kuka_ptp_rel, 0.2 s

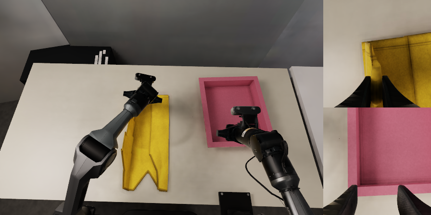R joints 10 74 -56 -4 52 12, 301 -260 213, 46 -1 -89, -1 -100 1, 44. L joints -24 134 -114 22 64 -32, 485 98 89, 36 20 -91, -7 -97 -24, 12. Camera 62 -5 887, 43 1 -90, 3 -100 0

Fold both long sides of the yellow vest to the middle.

R: PTP_REL {A1 -1.31, A2 -0.92, A3 0.43, A4 0.73, A5 0.43, A6 -1.68}
R: GRIP(44.7)
L: PTP_REL {A1 -0.58, A2 0.51, A3 -0.21, A4 0.71, A5 -0.13, A6 -0.59}
L: GRIP(0.0)
